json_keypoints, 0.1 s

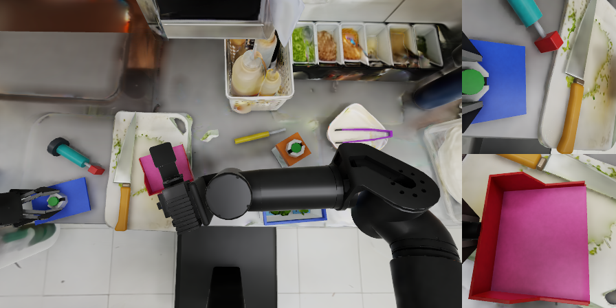R 263 139 80, 2 29 -96, 37 -89 -26, 18. L 246 492 38, 16 -62 -77, -96 -27 2, 44. Camera 293 -6 707, 14 -1 -99, 0 -100 1
{"right": {"points": [260.7, 104.1, 194.4, 255.9, 155.8, 84.5, 270.1, 121.7, 74.5]}, "left": {"points": [227.2, 566.7, 130.0, 215.2, 483.9, 38.2, 276.9, 501.0, 37.1]}}

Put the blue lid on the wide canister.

{"right": {"points": [252.1, 113.7, 190.0, 253.4, 158.3, 78.1, 259.6, 140.1, 72.7]}, "left": {"points": [227.3, 566.9, 130.0, 221.8, 485.9, 38.1, 270.5, 499.3, 37.2]}}
